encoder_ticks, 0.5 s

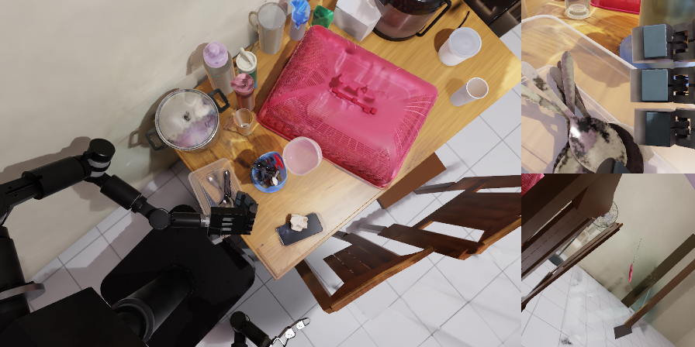R joints 96 -74 -122 -49 87 -127 -9, 342 -470 185, 93 -1 -35, 2 100 1, 114, tips -112 -40 144, -162 -174 130, -136 -195 131, -110 -214 123. L joints -123 -70 -9 77 -136 33 -47, 442 22 51, 32 54 -78, 93 -33 16, 22, tips -110 70 128, -96 96 123, -72 114 123, -49 132 117. Camera 507 -60 1286, 8 8 -99, 69 -72 0
3140,1208,657,1488,3041,604,1948,114,-112,-40,144,-162,-174,130,-136,-195,131,-110,-214,123,653,1252,1941,2926,499,2419,1513,22,-110,70,128,-96,96,123,-72,114,123,-49,132,117

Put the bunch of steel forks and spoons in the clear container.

3140,1208,657,1488,3041,604,1948,114,-112,-40,144,-162,-174,131,-136,-195,131,-109,-214,123,683,1243,1888,3043,569,2581,1456,26,-110,70,128,-99,100,125,-75,118,125,-52,137,119
